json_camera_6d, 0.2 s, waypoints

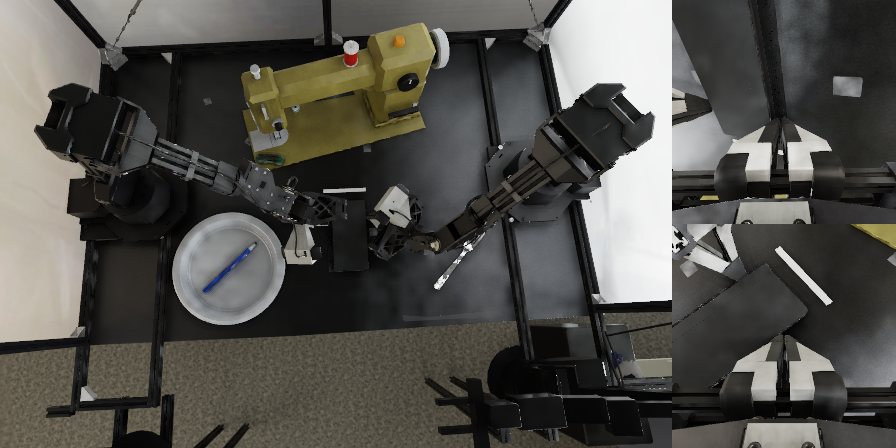R 83 -15 906, -58 -24 78, 58 -79 19, 0. L -21 -20 909, 38 9 92, -93 3 38, 0. Camera 895, -1 -23 -97
{"right": {"position": [0.083, -0.015, 0.906], "rotation": [-0.566, -0.568, -0.597, 0.585, -0.787, 0.195], "gripper": 0.000}, "left": {"position": [-0.021, -0.020, 0.909], "rotation": [-0.004, 0.995, -0.100, -0.926, 0.034, 0.377], "gripper": 0.000}}

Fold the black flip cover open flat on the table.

{"right": {"position": [0.085, -0.015, 0.908], "rotation": [-0.570, -0.568, -0.594, 0.587, -0.787, 0.189], "gripper": 0.000}, "left": {"position": [-0.021, -0.020, 0.909], "rotation": [-0.004, 0.995, -0.099, -0.926, 0.034, 0.377], "gripper": 0.000}}
